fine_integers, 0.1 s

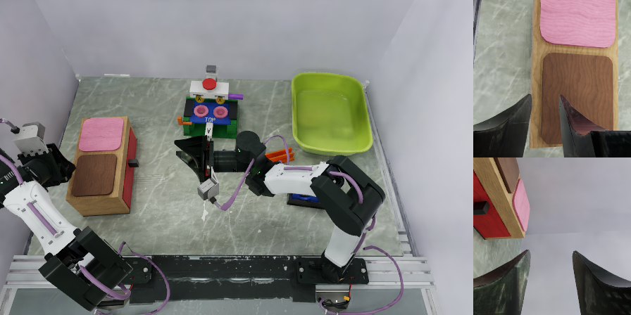R 263 121 234, -3 100 0, 6 0 100, 46. L 235 429 185, 80 -4 -59, 9 -98 20, 31. Camera -178 0 946, 51 -3 -86, -1 -100 4
26263,12058,23433,-329,-21763,-21801,4623,23534,42858,18499,26786,2599,13438,3094

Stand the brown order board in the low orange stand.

25968,14213,22245,485,-21949,-21835,4601,23769,42718,18966,26604,2303,13736,3015
